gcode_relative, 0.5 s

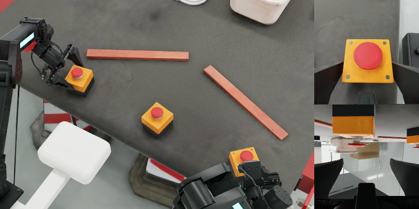R 408 -332 103, 77 56 -30, -60 80 -3, 84. L 468 315 38, 16 -68 -72, -98 -17 -6, 83. Camera -297 -466 1350, 50 30 -81, 52 -86 0

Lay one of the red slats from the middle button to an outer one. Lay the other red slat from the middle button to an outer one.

T1 G91 G1 X26.1 Y11.4 Z-1.5 A-1.0 B1.5 C-0.4 S83.8
T2 G91 G1 X-3.4 Y4.5 Z27.9 A0.0 B0.0 C0.0 S83.8
